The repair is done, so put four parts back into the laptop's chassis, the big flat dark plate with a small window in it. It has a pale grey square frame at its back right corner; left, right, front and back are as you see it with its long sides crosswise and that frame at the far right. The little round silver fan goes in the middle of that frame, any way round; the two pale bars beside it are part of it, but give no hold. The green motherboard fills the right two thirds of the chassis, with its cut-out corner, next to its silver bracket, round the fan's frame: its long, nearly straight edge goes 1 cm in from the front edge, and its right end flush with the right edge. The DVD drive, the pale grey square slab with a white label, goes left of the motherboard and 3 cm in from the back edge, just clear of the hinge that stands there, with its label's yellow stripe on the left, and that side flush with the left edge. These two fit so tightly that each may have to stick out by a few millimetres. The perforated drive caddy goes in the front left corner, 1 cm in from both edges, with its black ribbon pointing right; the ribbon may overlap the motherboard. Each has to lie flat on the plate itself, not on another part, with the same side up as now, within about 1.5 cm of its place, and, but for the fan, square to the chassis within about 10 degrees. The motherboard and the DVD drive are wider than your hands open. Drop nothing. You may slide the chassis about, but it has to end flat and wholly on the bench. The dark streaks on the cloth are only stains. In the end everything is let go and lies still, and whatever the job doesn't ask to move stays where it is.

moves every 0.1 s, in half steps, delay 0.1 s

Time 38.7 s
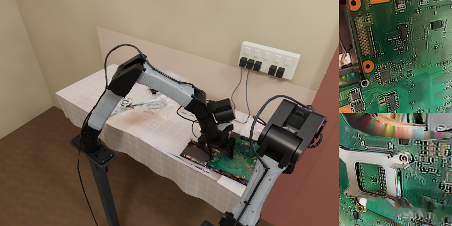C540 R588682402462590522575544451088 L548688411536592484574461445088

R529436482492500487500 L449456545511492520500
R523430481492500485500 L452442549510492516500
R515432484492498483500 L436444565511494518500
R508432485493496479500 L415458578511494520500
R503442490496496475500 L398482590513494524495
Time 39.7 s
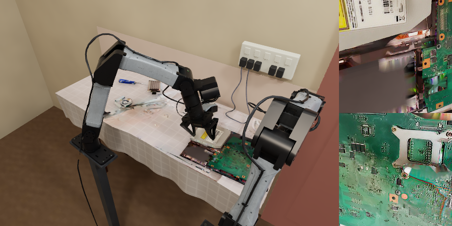C540 R582670404467592518581538455082 L531676426530594485576467444084

R505476493496500473500 L386514576508500527495
R507474495496500471500 L380516573508500527495
R509474497498500471500 L380518569508500529500
R510474501500500472500 L380516569508502529500
R510476501500502470500 L379516569506502529500
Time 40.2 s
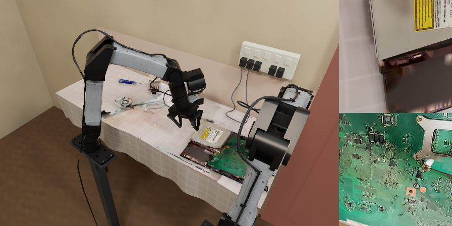C540 R577668405470594515585533458082 L518675438526596486577471443079

R512476500500502470500 L379518565506502529500
R510476501500502470494 L375518562503502531494
R512474504502502470494 L374518558503504531494
R514476504502502470500 L377518552502504531500
R513476506502502470500 L373518552502504531500
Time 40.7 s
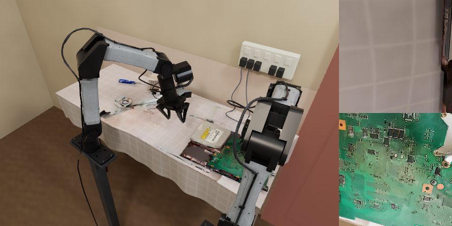C540 R571667406476596512588527462077 L505675450521597488578476442074

R513474506504502470500 L373518552500504530500
R513474506504504470500 L376518546500504530500
R513474506506504471500 L374518544500506530494
R513474508507504469500 L372516542500506530494
R515474508506504471500 L377516538498506530500
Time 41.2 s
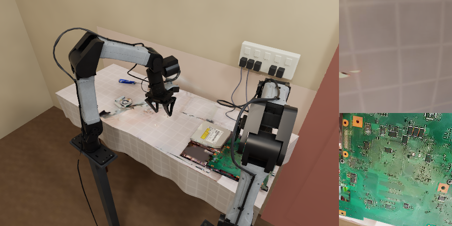C540 R565666408482598511591521465077 L491676462517598488578479441068

R515474510507504469495 L375516540497506532500
R514474512507504469495 L373518540497508532500
R516474513508504471500 L376518532495508532500
R514472512508504471500 L372520529495508534500
R516472513511504469500 L372520529493508533500
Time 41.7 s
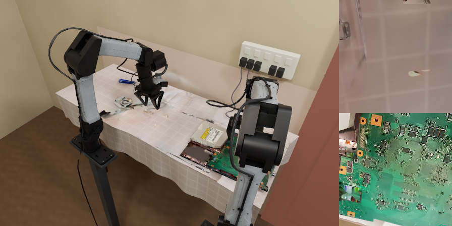C540 R561665409486599510593516468072 L479677473514599490578483439068

R516472515511504469500 L377520524491506531500
R514472514511504469500 L377522524491506533500
R516472517511504469500 L377524522489508533500
R518472517512504472500 L384526517487508532500
R517470519512506472500 L384526519485508532500
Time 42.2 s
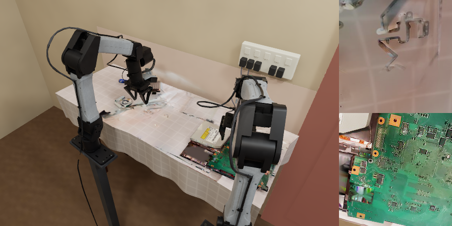C540 R555665411493599510596509473072 L464679485508599493577489437068

R517470519514506472500 L392522518487508530500
R519468519514506472500 L398518517488508528500
R524468518514506474500 L412514507486506524500
R528468516514508476500 L421512500486506524500
R530468517516508476500 L428512495487504522500
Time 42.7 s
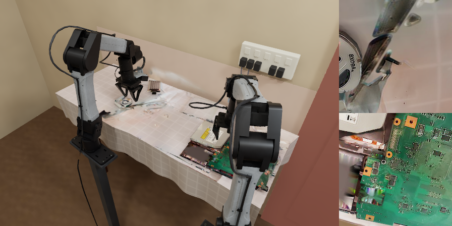C540 R552665412497599510597505475072 L455680492504600494576493435068

R530468519516508476500 L430512492485504522500
R530468519515506478500 L435512490485502522500
R530468517515506478500 L439512489485500522500
R532468517515508478500 L442512483485500520500
R532468517515508478500 L442512483485498520500
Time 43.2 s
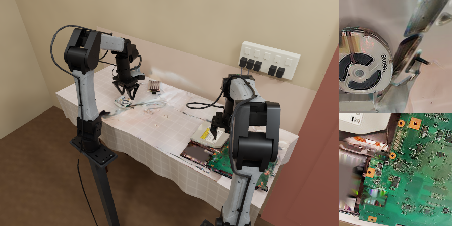C540 R551665412500599510597503476072 L450681495502600495574495433068

R530468517515508478500 L442512483485498520500
R532468517515508480500 L444512484485498520500
R534468517515508480500 L448512480483498520500
R534468515515508480500 L453510477483498518500
R536468516515508480500 L455510473483498518500
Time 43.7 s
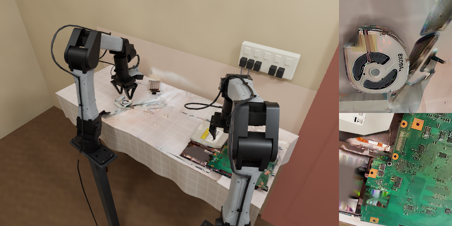C540 R550665413501599510597502476072 L448681497501600495574496433068

R534468515515506482500 L456510471483498518500
R536468516515508482500 L456510471483496518500
R534468515515508482500 L456510471483496518500
R534468515515508482500 L456510471483496518500
R534468515515508482500 L456510471483496518500
R536468516515506482500 L456508471483496518500
R536468516515506482500 L456510471483496518500
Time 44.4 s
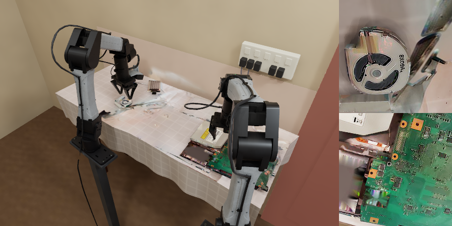C540 R550665413501599511597501476072 L448682497501600495574496433068

R532470515515506484500 L462508470483496516500
R530472513513506484500 L466506471483498516500
R530474513512506486500 L468506469484498514500
R528474512510506485500 L468506469484498514500
R528474512510506485500 L470506469484498514500
